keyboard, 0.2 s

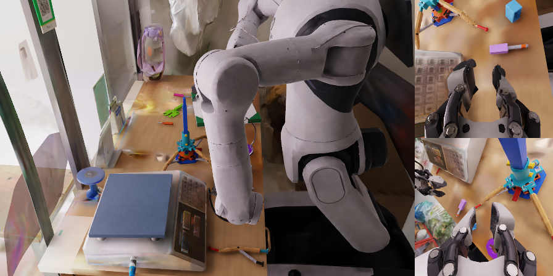R 15 684 1036, -41 65 -65, -42 49 76, 24. L 62 756 801, -5 55 83, 97 23 -9, 25. Camera 825, 0 58 82, 100 0 0

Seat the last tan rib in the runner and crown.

R> d6 r17 s24 k3 e3 l6 L> a1 s18 k4 e7 j1 z3
